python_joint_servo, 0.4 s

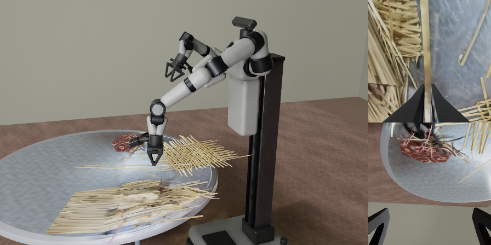R joints 52 78 112 -141 14 -69 -86, 280 -259 343, 56 -3 -83, 1 100 -2, 89. L joints -74 15 -99 -42 104 50 -4, 497 192 95, 8 -3 -100, -31 -95 1, 7. Camera 910 1703 847, -32 -88 -34, -94 34 0
right.servo_j([0.912, 1.355, 1.950, -2.460, 0.246, -1.196, -1.498])
right.gripper.move(0.089)
left.servo_j([-1.292, 0.258, -1.733, -0.742, 1.809, 0.867, -0.070])
left.gripper.move(0.007)

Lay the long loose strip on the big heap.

left.servo_j([-1.294, 0.258, -1.732, -0.743, 1.805, 0.878, -0.066])
left.gripper.move(0.002)
